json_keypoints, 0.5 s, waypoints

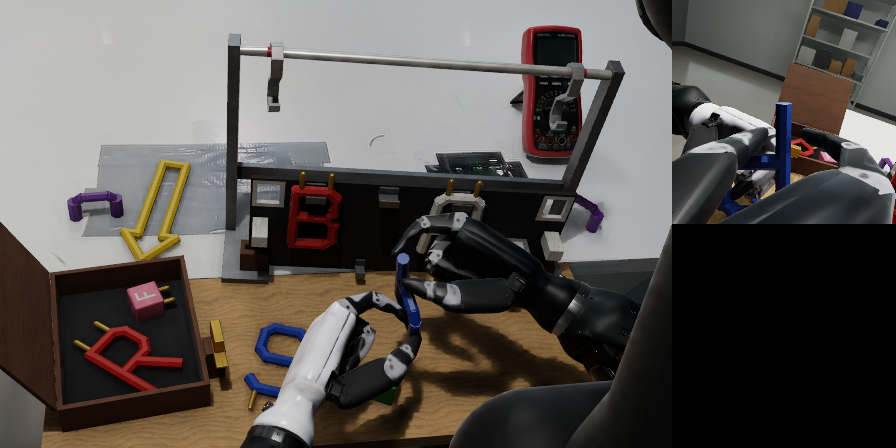R 373 14 170, -19 98 3, 94 17 29, 24, tips -6 89 168, -6 138 177, -16 96 119, -34 97 119, -51 98 109. L 346 -4 114, 18 -98 -3, 94 17 29, 10, tips -13 100 168, -14 139 175, 1 103 122, 22 107 121, 38 110 118. Camera -115 202 719, 70 -17 -70, -14 -98 10
{"right": {"points": [395.3, -103.6, 166.4, 351.8, 10.3, 163.3, 393.3, 18.0, 176.3], "thumb": [-5.5, 88.8, 168.3], "index": [-5.8, 137.6, 176.7], "middle": [-16.3, 96.5, 119.1], "ring": [-33.9, 97.2, 118.7], "little": [-50.7, 97.5, 108.6]}, "left": {"points": [323.7, 113.8, 117.4, 359.6, -1.7, 118.2, 331.4, -6.6, 109.5], "thumb": [-13.2, 100.1, 167.9], "index": [-14.2, 138.6, 175.0], "middle": [1.1, 103.3, 121.7], "ring": [21.8, 106.7, 120.8], "little": [37.6, 109.6, 117.6]}}

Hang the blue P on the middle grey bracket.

{"right": {"points": [395.3, -103.4, 166.5, 363.6, 12.8, 166.9, 382.4, 16.2, 172.8], "thumb": [-5.6, 93.2, 166.8], "index": [-5.7, 131.5, 175.0]}, "left": {"points": [323.7, 114.2, 117.7, 355.1, -2.1, 117.3, 336.3, -5.4, 111.5], "thumb": [-13.2, 100.0, 167.9], "index": [-14.2, 138.4, 174.9]}}
